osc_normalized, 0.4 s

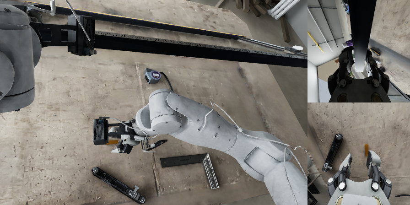R 385 41 59, 1 36 -93, 100 -9 -2, 46. L 521 263 374, 80 -1 -60, -60 -2 -80, 33. Camera 147 196 731, 47 -39 -79, -20 -92 33

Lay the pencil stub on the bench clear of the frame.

[0.108, 0.000, 0.002, -0.036, -0.019, 0.122, 0.23, 0.000, 0.000, 0.000, 0.000, 0.000, 0.000, 1.00]
